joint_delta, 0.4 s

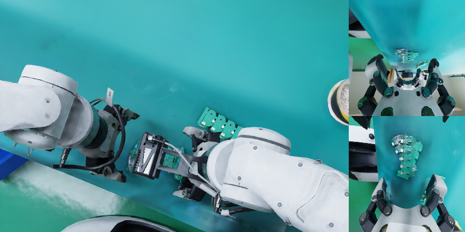R joints 2 -66 -32 -97 -21 -13 35, 325 7 41, -4 40 -92, 99 10 1, 108. L joints 20 -38 8 -109 -142 19 41, 314 120 46, 4 -38 -92, 100 10 1, 106. Camera 246 -3 921, 17 7 -98, 37 -93 0

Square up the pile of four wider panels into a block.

R499523504490490490500500 L503484500506496490507501
